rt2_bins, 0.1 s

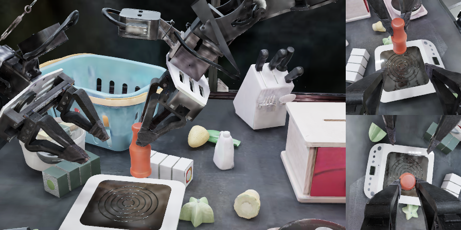R -58 88 146, -7 61 -79, 99 11 0, 18. L -55 160 125, -16 -85 -51, -98 18 0, 58. Camera -593 -6 425, 90 9 -42, 10 -100 0

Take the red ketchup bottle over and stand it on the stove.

0 129 129 128 128 127 128 254 128 128 128 128 128 128 0
